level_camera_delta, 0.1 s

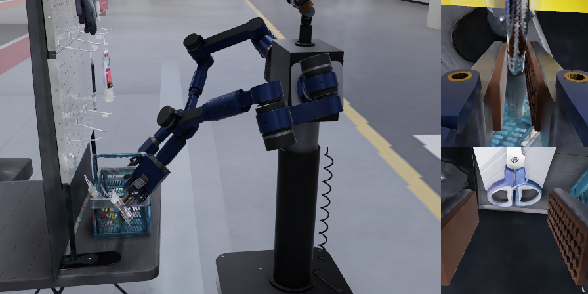R -391 837 1965, -67 72 -16, 24 1 -97, 42. L -298 717 1442, -63 78 5, -72 -60 36, 11. Base. Camera 919, 0 34 94, 100 0 0

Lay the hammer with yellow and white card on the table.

R500500500500500500501 L499510498510487496489 B500500500
